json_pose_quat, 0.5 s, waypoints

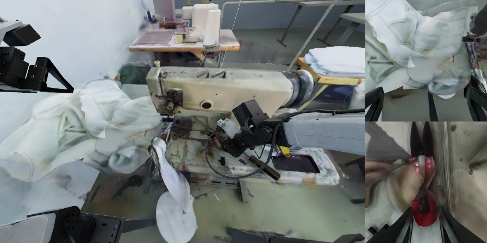R 305 -140 18, 26 25 -93, 68 -73 0, 33. L 271 354 322, 49 -1 -87, 0 -100 1, 98. Camera 61 5 476, 62 9 -78, 9 -100 -5
{"right": {"position": [0.305, -0.140, 0.018], "rotation": [0.068, -0.914, -0.362, -0.170], "gripper": 0.033}, "left": {"position": [0.271, 0.354, 0.322], "rotation": [0.004, 0.967, -0.001, 0.256], "gripper": 0.098}}

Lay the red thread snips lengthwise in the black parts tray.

{"right": {"position": [0.307, -0.139, 0.019], "rotation": [0.066, -0.914, -0.361, -0.174], "gripper": 0.028}}
